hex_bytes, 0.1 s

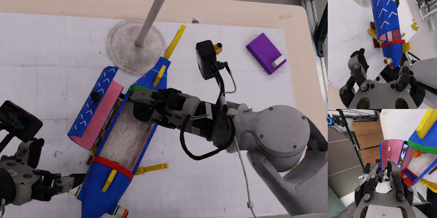R 127 624 204, -80 47 36, 43 88 -18, 21. L 7 697 95, 71 59 39, 70 -52 -49, 90. Camera 852, 26 92 28, 96 -27 0

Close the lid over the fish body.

7F37F98037C17C57A2C78800800800800800800408
